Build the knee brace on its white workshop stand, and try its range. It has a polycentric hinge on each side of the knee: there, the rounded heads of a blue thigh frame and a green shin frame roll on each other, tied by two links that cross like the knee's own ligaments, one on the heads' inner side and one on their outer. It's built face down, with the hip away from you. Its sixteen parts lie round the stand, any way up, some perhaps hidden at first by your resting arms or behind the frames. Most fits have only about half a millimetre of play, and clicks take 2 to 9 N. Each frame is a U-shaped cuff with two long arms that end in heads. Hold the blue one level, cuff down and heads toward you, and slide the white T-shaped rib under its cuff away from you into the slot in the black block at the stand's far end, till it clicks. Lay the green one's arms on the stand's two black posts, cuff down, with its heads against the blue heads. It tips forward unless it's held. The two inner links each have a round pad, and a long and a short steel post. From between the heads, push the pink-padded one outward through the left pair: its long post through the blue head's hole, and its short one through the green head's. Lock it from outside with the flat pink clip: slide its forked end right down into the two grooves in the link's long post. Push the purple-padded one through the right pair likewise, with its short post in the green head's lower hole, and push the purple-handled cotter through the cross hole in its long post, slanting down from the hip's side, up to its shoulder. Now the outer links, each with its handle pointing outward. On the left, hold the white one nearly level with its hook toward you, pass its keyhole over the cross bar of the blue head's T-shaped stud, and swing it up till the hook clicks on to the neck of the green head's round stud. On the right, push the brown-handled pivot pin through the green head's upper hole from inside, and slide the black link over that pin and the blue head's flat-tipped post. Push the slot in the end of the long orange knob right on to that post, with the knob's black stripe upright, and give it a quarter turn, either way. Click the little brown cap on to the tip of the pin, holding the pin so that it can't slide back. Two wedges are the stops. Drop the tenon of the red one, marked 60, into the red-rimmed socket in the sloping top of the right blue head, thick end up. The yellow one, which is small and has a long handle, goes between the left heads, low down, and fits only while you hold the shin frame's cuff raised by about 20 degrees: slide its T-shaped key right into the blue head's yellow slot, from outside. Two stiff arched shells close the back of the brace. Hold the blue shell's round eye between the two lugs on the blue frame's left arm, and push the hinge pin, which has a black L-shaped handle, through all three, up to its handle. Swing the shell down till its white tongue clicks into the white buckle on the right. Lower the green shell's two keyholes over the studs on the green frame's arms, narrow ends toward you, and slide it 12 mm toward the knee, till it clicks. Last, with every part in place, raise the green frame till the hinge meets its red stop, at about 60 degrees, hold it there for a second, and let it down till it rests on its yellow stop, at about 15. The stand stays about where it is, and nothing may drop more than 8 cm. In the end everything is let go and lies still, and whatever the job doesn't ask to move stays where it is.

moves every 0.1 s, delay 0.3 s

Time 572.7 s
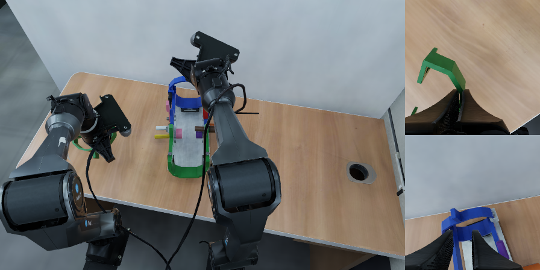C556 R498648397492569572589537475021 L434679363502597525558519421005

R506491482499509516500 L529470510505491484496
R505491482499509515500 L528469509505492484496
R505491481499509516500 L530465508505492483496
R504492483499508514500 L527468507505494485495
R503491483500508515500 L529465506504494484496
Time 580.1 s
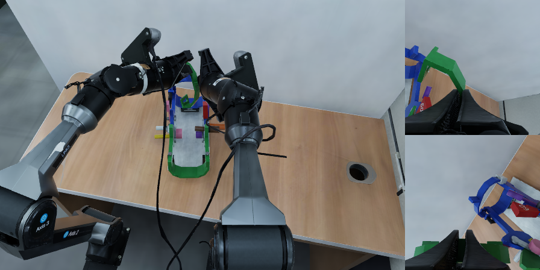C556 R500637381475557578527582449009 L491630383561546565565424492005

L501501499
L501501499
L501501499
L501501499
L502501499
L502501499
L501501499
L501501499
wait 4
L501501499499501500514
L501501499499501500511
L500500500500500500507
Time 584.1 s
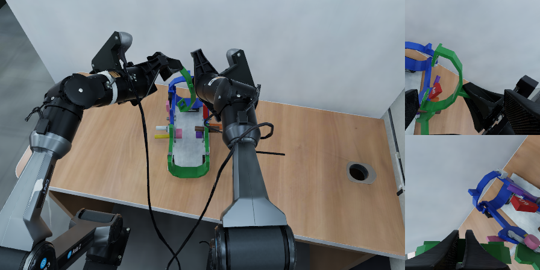C556 R496637378472561574538578450009 L478621367560545566565424493090

R491507488497489487492 L499507449490498494500
R491507488498489487492 L497508450490497493500
R493507488498489486492 L492509452490495492500
R494507487498489486492 L486509454490493491500
R495507488498490486492 L484512457490493491500
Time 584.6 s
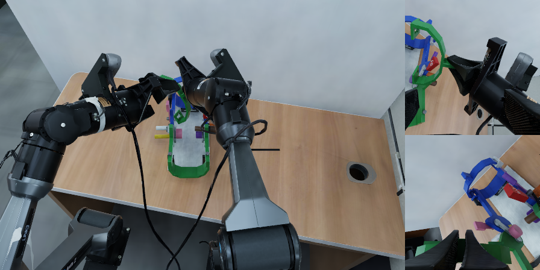C556 R492639374471568568554570453009 L479619350563544563558419499090

R495507487498489485492 L482513457490494489500
R496507487498488484492 L480513458489494486500
R498506489498490487492 L480512469491494489500
R499506488498490485492 L475513474491492488500
R499506487498488483492 L472514475490492486500
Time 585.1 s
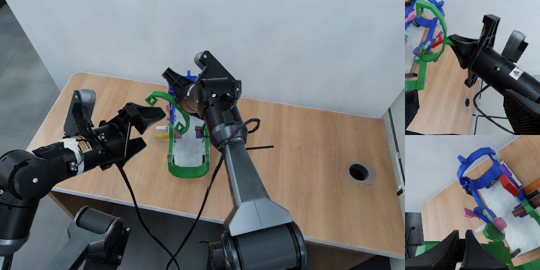C556 R488641369474575561571557460009 L474620332565540564544411511090

R500507486499487481492 L467516477489491483500
R502508486499486480492 L466516481489490482500
R503508487499487480492 L485524495491493488500
R505508488500488480492 L505531508492496495500
R505506491500491484492 L514529512495498499500
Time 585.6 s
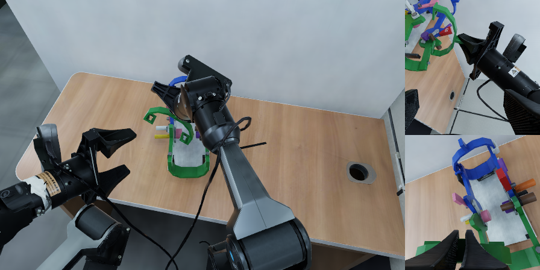C556 R487644363480581555587540471009 L463622321567532567521405525090

R506507493500492486492 L517526516497499500500
R506509494500493487492 L517525517
R506510495500493487492 L517525518498499501500
R506510495500494489492 L515523517
R505508496500496492492 L510516512
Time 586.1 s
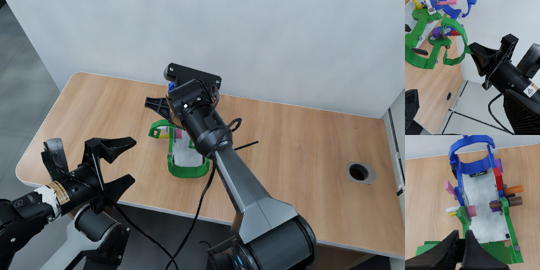C556 R487645359490584553596521484009 L465632323566533567513407533090

R505512496500496491492 L506509506
R505515496500495489492 L502505503
R506517496500495488492 L501505502
R506515497500495490492 L501505502
R505511499501496493492 L500505502
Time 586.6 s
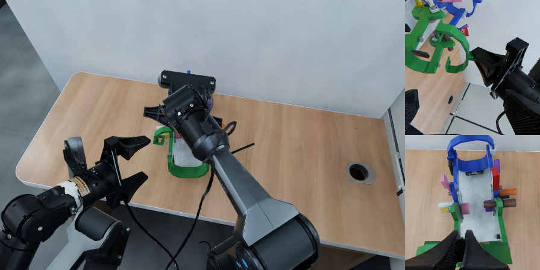C556 R488648357496585553599510492009 L469638328566534567513407534090

R504510499501497494492 L500504501
R502510500501496494492 L500503501
R502510500502496494492
R502510500502497495492
R502507501501498497492
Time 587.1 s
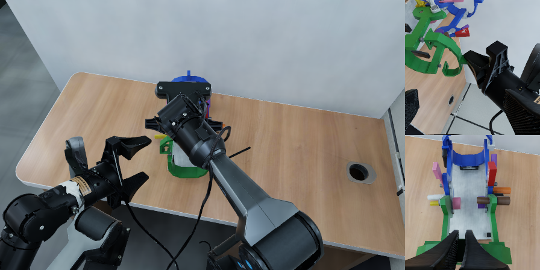C556 R490652356501585553600500497009 L469639328565535567513407535090

R501504501
R501503501
R500503501
R501503501
R501503501
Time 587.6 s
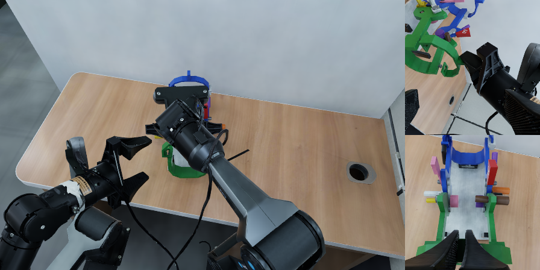C556 R490654355503584553600496500009 L469639328565535567513407535090

R501502501
hold
hold
hold
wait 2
R502503501500500501492
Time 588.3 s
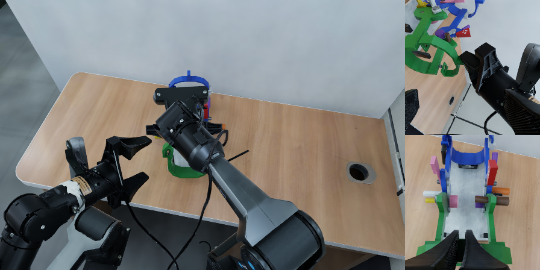C556 R490654355504584554600496500009 L469639328565535567513407535090

R503505502499500503492
R503505502499499503492
R502503501499500503492
hold
hold
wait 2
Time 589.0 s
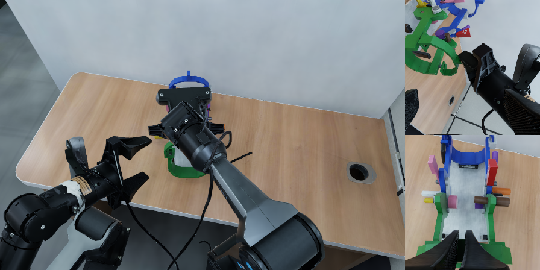C556 R491656356502584554600497501009 L469639328565535567513407535090

hold
hold
hold
hold
R500501500
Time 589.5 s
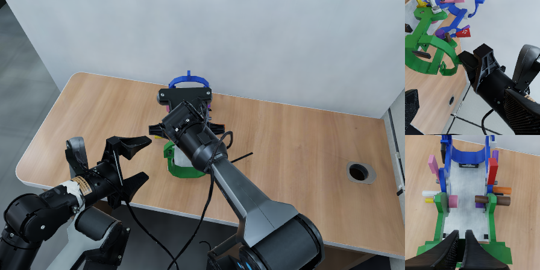C556 R491656356501585553600498501008 L469639328565535567513407535090

R500502500
R500503499
R500503499
R500503499
R500504499
R500503499
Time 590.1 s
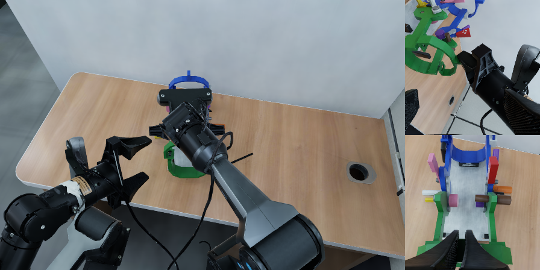C556 R491657356501585553600499501008 L469639328565535567513407535090

R500502499
R500502500
R500502500
R500502500
R500502499
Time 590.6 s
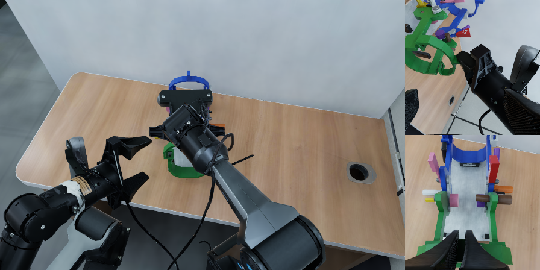C556 R491657356500584554600499501008 L469639328565535567513407535090

hold
hold
hold
R501501500
hold
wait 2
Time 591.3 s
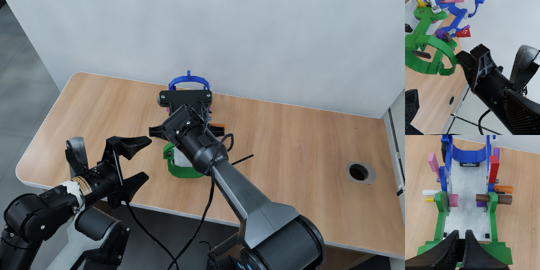C556 R491657356500584554600499501008 L469639328565535567513407535090

R500502499
R499503499500499500492
R499503499
R500502499
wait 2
R499498500
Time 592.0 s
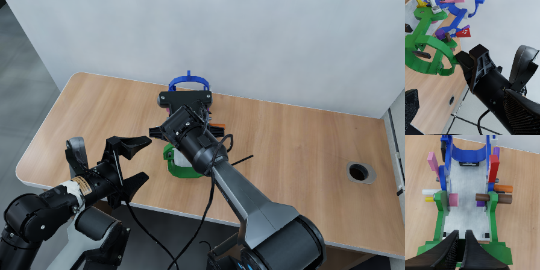C556 R491658355500584554600499501008 L469639328565535567513407535090

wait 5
R500501500
R501503500500500501492
R501503500
R501502500
R501502500
R501502500
R501502500
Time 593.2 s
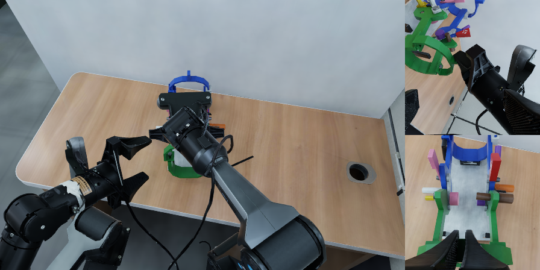C556 R491658355500584554600499502008 L469639328565535567513407535090

R501502500
R501502499
hold
hold
hold
hold
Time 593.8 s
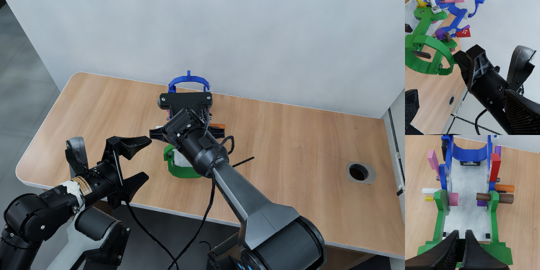C556 R491658355499584554600500502008 L469639328565535567513407535090

R500501502
R500502505
R500502506
R499502508
R499502510
R499502511
R499501509
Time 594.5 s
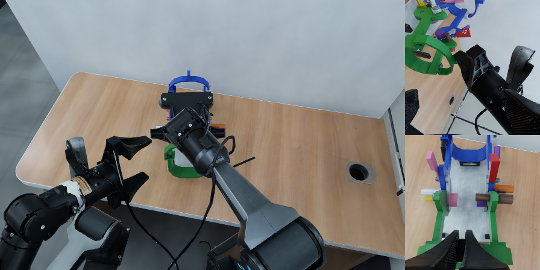C556 R491659356499584554600500502008 L469639328565535567513407535090

R500501506
R500501504
R500501504
R500500504
R500500503
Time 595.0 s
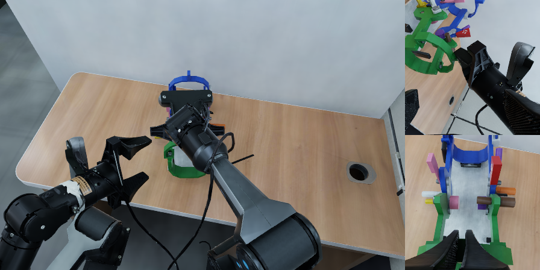C556 R491659357499584554600500502009 L469639328565535567513407535090

R500500502
hold
hold
R499500500500500500514
R499499499500499500514
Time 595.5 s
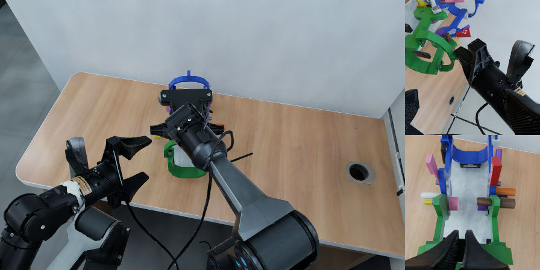C556 R491659358499584554600500502009 L469639328565535567513407535090

R499499499500499500511
R499497499
R499497498
R499497498
R499497499
R499497499
R499497499
R499498499
R499498499
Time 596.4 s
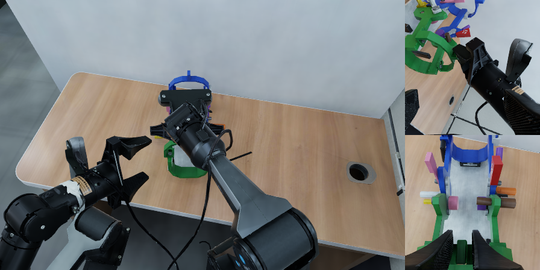C556 R491660358500585553600499502021 L469639328565535567513407535090

hold
hold
hold
hold
R500497497
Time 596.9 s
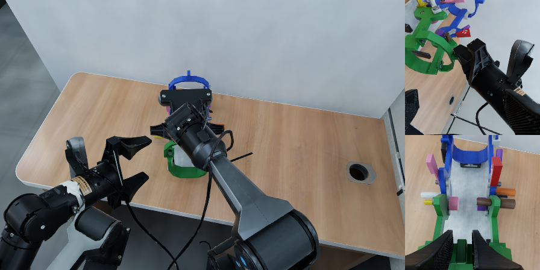C556 R491659358499585553600500502021 L469639328565535567513407535090

R500493495
R500490494
R499489494
R499488493
R500487492
R502488492500502501500
R504489493501503501500
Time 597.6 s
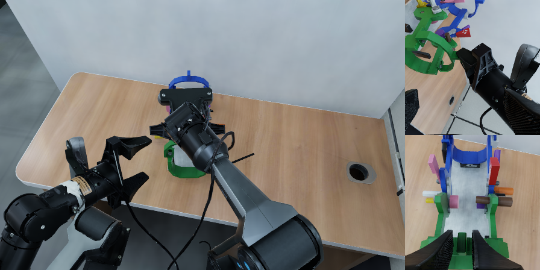C556 R491656356499585553600499502021 L469639328565535567513407535090

R506492496501505502500
R508494499502507503500
R509495501502508503500
R510495501502508502500
R512496501502508502500
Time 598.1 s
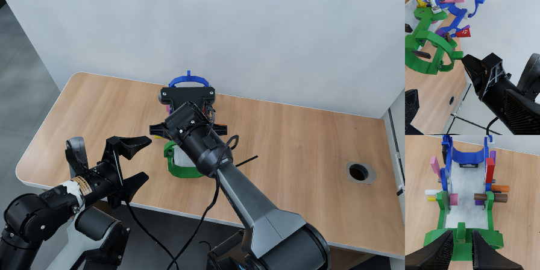C556 R492652353499584554600501500021 L469639328565535567513407535090

R514496502502508502500
R514496502503509502500
R513497501502509501500
R513498500502509501500
R514499500502508501500
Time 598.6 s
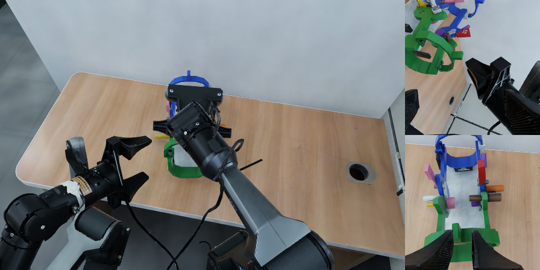C556 R495650353500583556599506490021 L469639328565535567513407535090

R514500499502508501500
R514502499502508501500
R512509495503505499500
R511515492505502497500
R509523489507498496500
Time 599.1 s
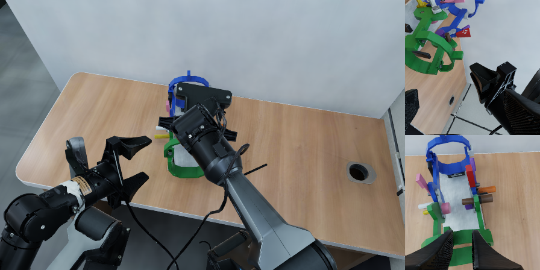C556 R498649353503581558598509482021 L469639328565535567513407535090

R507526488509495496500
R505531487510493496500
R504533486510491497500
R503532487509491497500
R502524491507492498500
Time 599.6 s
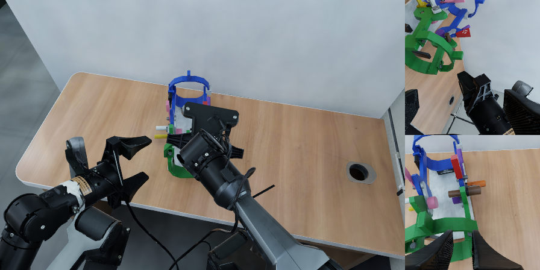C556 R503658346506577564598506483021 L469639328565535567513407535090

R499520496506493497500
R498518499504494497500
R497517500503494497500
R497514500503494498500
R497512500502495498500
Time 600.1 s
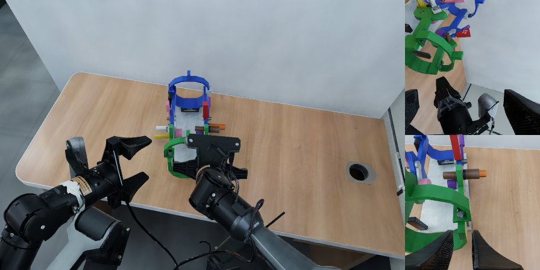C556 R504668342503571570600504492021 L469639328565535567513407535090

R497510500502496498500
R498509500502496498500
R498509500502496498500
R498510500501496498500
R498507500501497499500
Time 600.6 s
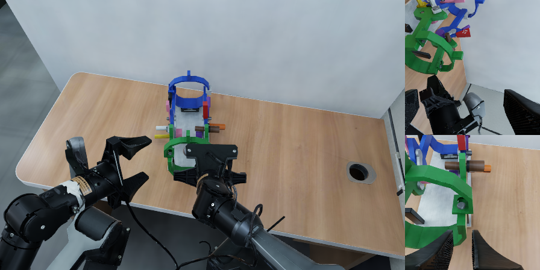C556 R504674341501570571600501497021 L469639328565535567513407535090

R498504500
R498502500
R498502501
R499502501
hold
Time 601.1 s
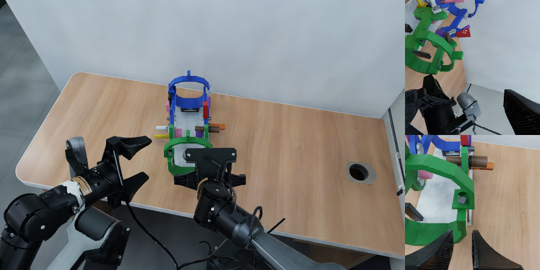C556 R503676341500569572600500500021 L469639328565535567513407535090

hold
hold
hold
hold
R501503503
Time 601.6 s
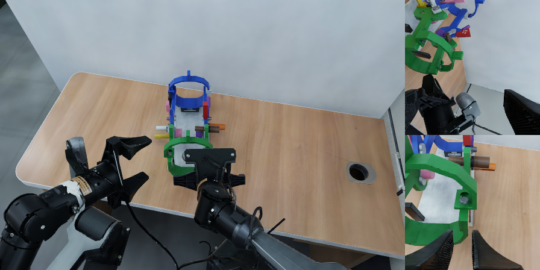C556 R503676341499569573600500501021 L469639328565535567513407535090

R501506507
R501509509
R501511510
R501508507
R501507507
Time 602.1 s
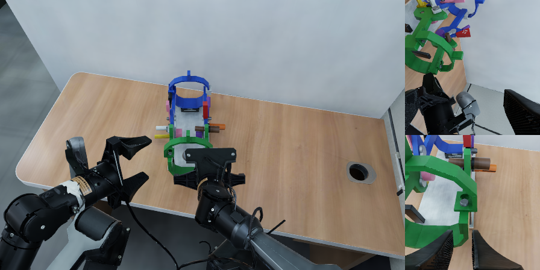C556 R503677343498568573600501502021 L469639328565535567513407535090

R501507506
R501508506
R501509506
R502509506
R502509507
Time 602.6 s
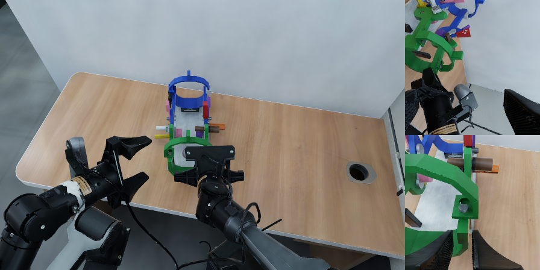C556 R503679346498567574600501502021 L469639328565535567513407535090

R502506505
R502504503
R502503501
R503503500
R503503500
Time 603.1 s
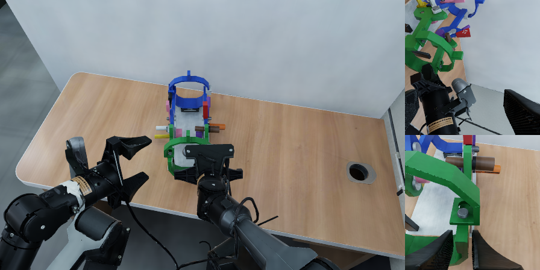C556 R502681348498567574600501502021 L469639328565535567513407535090

R503503500
R502503500
R501502500
hold
hold
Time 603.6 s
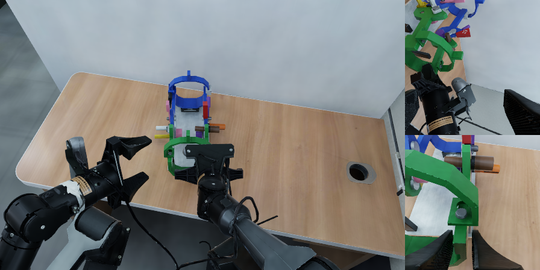C556 R503682348498568574600500502021 L469639328565535567513407535090

hold
R500500499500500500495
R499501499499500500495
R499501499499500500495
R499501499500500500495
R499500499500500500495
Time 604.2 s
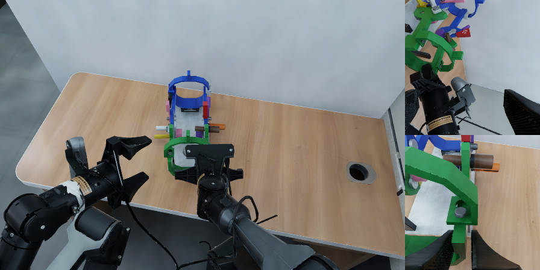C556 R503682348499568573600500502018 L469639328565535567513407535090

R499500499500500500495
R499500500500500500495
R499500500500500500495
R499500500500500500495
R499500500500500500495
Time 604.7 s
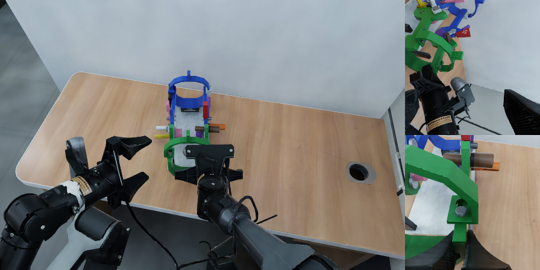C556 R503682348498568573600501501010 L469639328565535567513407535090

R499500500500500500508
hold
hold
hold
hold
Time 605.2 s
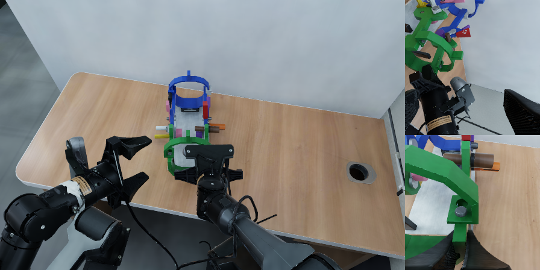C556 R503682348499568573600500501010 L469639328565535567513407535090

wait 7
R501490502496500500500
R501481504492500500500
R501473506489500500500
R501470508489500500500
R501470510489500500500
R500468513490500501500
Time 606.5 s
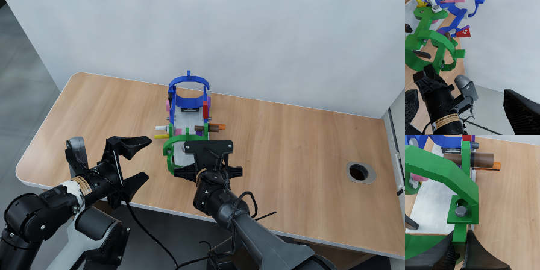C556 R503680348499573568600500501010 L469639328565535567513407535090

R500466516491500501500
R500465519492500502500
R500464523493500502500
R500465526494501502500
R500471524497501502500
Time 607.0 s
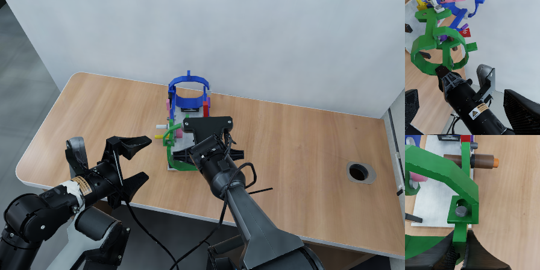C556 R503672350501587550600498502010 L469639328565535567513407535090

R500476521500501502500
R500481518503500502500
R501483518504501502500
R501484518505501502500
R501484518505501502500
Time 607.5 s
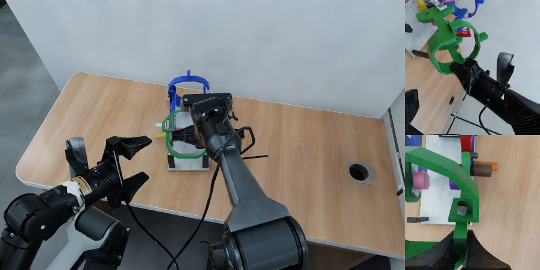C556 R503665354501593536600498502010 L469639328565535567513407535090

R501485517506501501500
R500487516507501501500
R500488515508501502500
R500488515508501502500
R501488515508501502500
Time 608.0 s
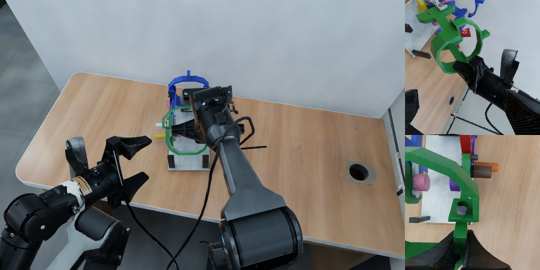C556 R502663355501595532600499502010 L469639328565535567513407535090

R501488515508501502500
R501489514508501501500
R500493510506500501500
R501495507504500501500
R501496506504500500500
